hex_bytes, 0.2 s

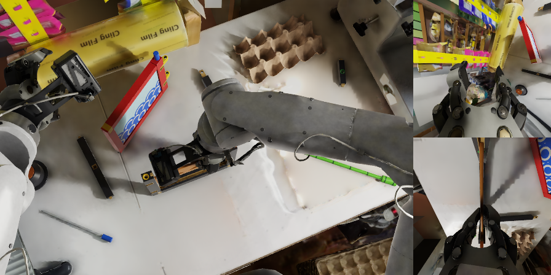R -16 940 246, -23 97 -9, -37 0 93, 6. L -258 667 326, 6 50 86, 42 77 -48, 56. Camera 1063, 0 95 30, 100 0 0

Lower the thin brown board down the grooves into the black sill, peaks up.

7E4804887800800800FFF80080080080080080086B
